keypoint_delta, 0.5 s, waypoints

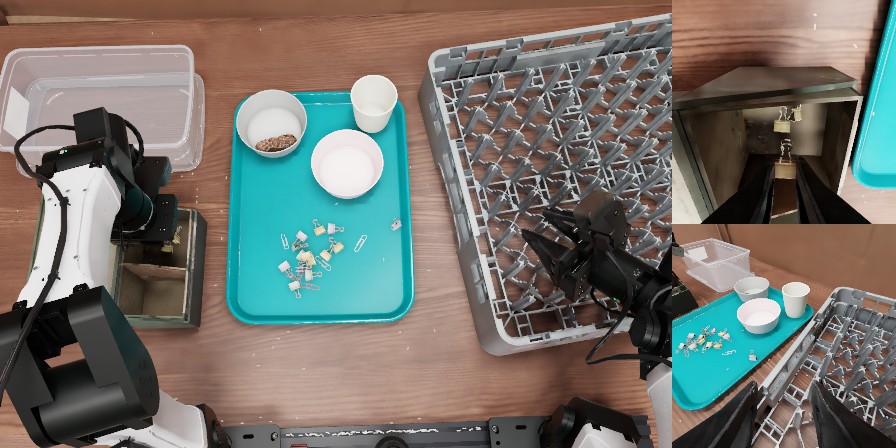R 260 702 219, -62 40 67, 74 1 67, 39. L -276 804 239, 1 100 -1, 100 -1 0, 16. Camera 906, -1 95 30, 100 1 0

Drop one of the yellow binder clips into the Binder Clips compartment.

R500500500496499497503500503 L500503499496499499505499499
